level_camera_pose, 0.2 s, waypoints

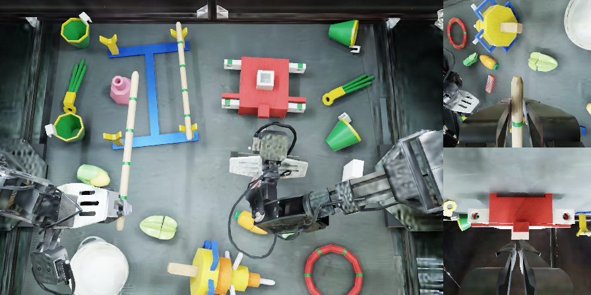R 99 819 257, 7 41 91, -100 1 7, 2. L -167 691 74, 50 86 -4, -86 50 4, 9. Camera 908, 0 97 26, 100 0 0
R525705314507541591400501507002 L458673269550586496414550504009

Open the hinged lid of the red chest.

R524705314505534594400499506002 L458676269547588497412547505000
